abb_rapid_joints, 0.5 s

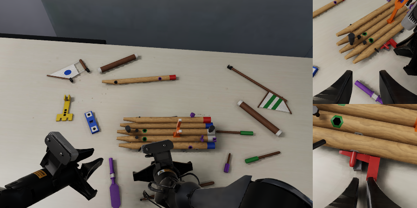R joints 70 112 -43 83 -26 -41, 253 -13 21, 63 18 -75, 27 -96 -1, 9. L joints -36 43 -16 -41 12 42, 197 149 153, 66 -50 -56, -61 -80 0, 30. Camera -8 -31 734, 55 6 -83, 10 -99 0
T_ROB_R: MoveAbsJ [70.2,112.0,-43.0,82.9,-26.3,-40.8], vmax, fine, tool0;
T_ROB_R: g_MoveTo 9.3;
T_ROB_L: MoveAbsJ [-35.6,42.7,-15.6,-40.7,11.8,41.7], vmax, fine, tool0;
T_ROB_L: g_MoveTo 30.2;

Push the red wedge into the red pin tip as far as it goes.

T_ROB_R: MoveAbsJ [70.5,109.6,-44.0,89.0,-25.7,-47.0], vmax, fine, tool0;
T_ROB_R: g_MoveTo 49.3;
T_ROB_L: g_MoveTo 30.1;
